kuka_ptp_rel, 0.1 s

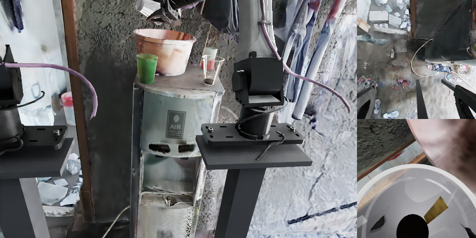R joints 7 115 89 -11 -48 93, 510 -44 208, 44 80 -41, -63 -4 -77, 60. L joints 13 74 89 -78 7 11, 277 271 300, 47 -2 -88, 0 -100 2, 90. Camera -412 0 279, 87 -16 -46, -15 -99 7

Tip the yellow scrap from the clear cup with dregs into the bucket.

R: PTP_REL {A1 -0.58, A2 0.97, A3 0.95, A4 1.46, A5 -2.36, A6 4.64}
R: GRIP(54.3)
